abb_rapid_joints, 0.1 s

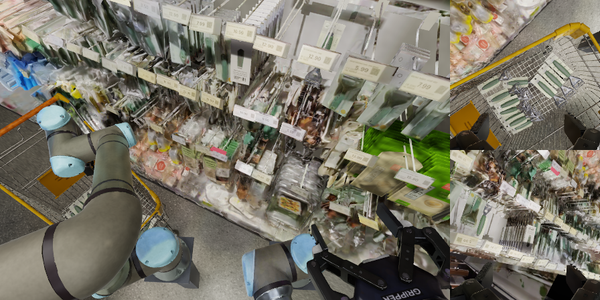R joints 108 -166 93 -89 -97 -11, -41 -135 1504, 93 18 -33, -26 94 -23, 88. L joints 117 -100 126 -125 -88 -84, 305 550 1019, 12 11 -99, -91 -37 -15, 88. Camera -153 29 1822, 56 1 -83, 4 -100 1
T_ROB_R: MoveAbsJ [108.0,-166.2,93.2,-88.5,-97.1,-11.3], vmax, fine, tool0;
T_ROB_R: g_MoveTo 87.6;
T_ROB_L: MoveAbsJ [117.2,-100.3,125.9,-125.3,-87.6,-84.3], vmax, fine, tool0;
T_ROB_L: g_MoveTo 87.6;

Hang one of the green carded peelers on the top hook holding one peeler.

T_ROB_L: MoveAbsJ [125.3,-95.2,128.7,-129.2,-88.4,-97.2], vmax, fine, tool0;
